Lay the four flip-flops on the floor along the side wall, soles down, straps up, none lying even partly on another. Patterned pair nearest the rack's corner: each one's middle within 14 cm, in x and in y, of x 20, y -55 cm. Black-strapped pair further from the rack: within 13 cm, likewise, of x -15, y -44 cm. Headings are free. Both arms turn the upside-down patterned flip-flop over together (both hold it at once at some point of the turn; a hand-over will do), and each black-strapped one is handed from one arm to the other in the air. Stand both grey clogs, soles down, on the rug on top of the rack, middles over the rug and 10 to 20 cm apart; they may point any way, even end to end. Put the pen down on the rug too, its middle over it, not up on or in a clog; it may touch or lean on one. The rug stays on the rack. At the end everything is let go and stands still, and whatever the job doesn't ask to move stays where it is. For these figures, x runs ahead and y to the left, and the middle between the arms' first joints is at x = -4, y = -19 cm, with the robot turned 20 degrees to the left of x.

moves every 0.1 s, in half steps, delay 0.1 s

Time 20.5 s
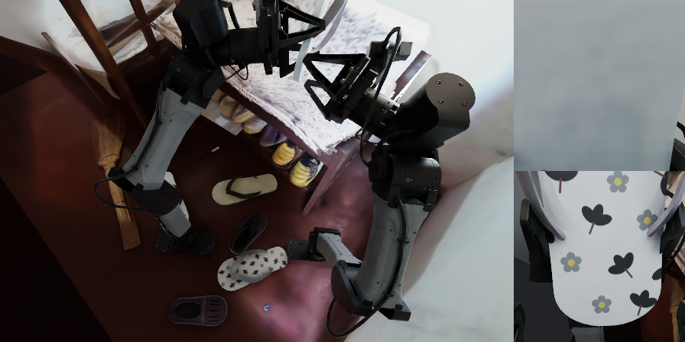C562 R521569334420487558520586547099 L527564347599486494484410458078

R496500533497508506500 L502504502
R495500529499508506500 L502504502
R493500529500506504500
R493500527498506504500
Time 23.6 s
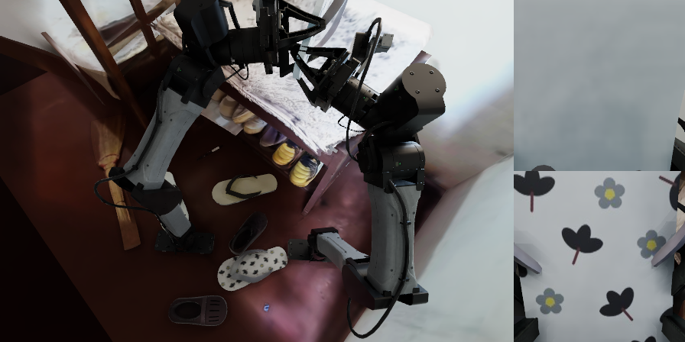C562 R517568342422482560516587547063 L528565347599487493485410459088

R497504494 L495488507504494496500
R495506495 L493486509504492496500
R495506493 L493486509502492496500
R495506493 L493488509502492496500
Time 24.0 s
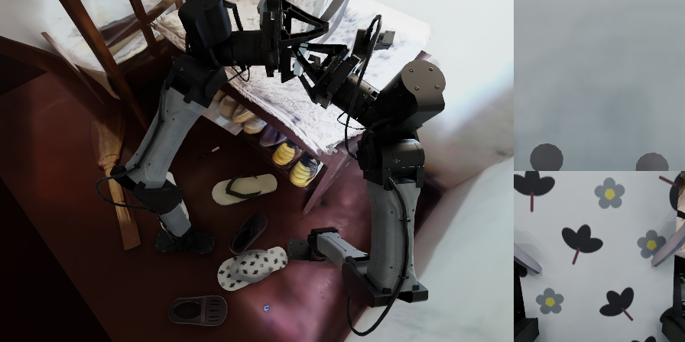C562 R517568343423482561517586548063 L529566346599488490485410460097

R495506493 L493488509502492496500
R497506494 L467494508500492500500
R498506496 L440502507500492504500
R498508502 L414510506501492508500
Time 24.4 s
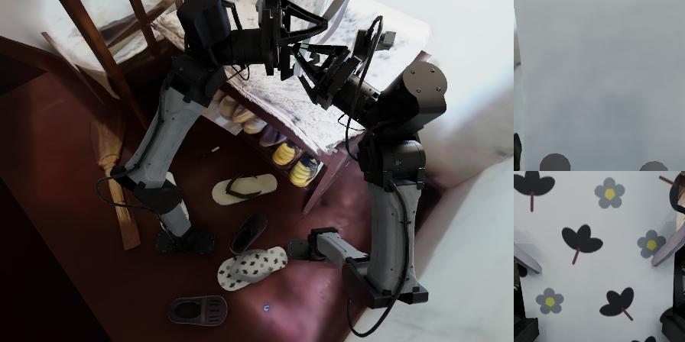C562 R517568342422482560517586548063 L527565348599487493485410458097

R498508504 L405518497501494512500
R498506504 L406522491502498514500
R498506504 L434520486501502512500
R519506508498508498490 L441532491504500514500
